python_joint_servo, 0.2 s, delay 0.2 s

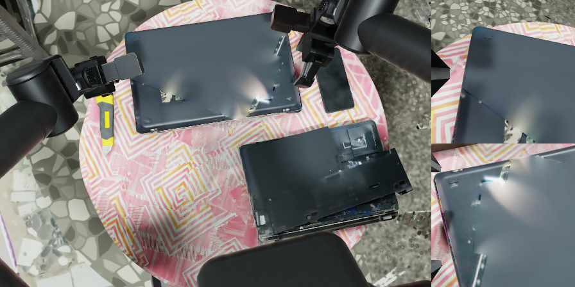R joints -76 -34 108 -62 -46 32 52, 481 -221 70, -16 31 -94, 91 -31 -26, 93. L joints -79 41 -115 -76 34 18 -21, 551 204 81, 35 -28 -89, -94 -10 -34, 0. Camera 148 45 1139, 18 -4 -98, -19 -98 0
right.servo_j([-1.326, -0.593, 1.881, -1.077, -0.797, 0.563, 0.911])
right.gripper.move(0.093)
left.servo_j([-1.384, 0.712, -2.015, -1.325, 0.597, 0.315, -0.358])
left.gripper.move(0.000)

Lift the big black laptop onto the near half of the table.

right.servo_j([-1.335, -0.595, 1.903, -1.081, -0.825, 0.565, 0.898])
right.gripper.move(0.094)
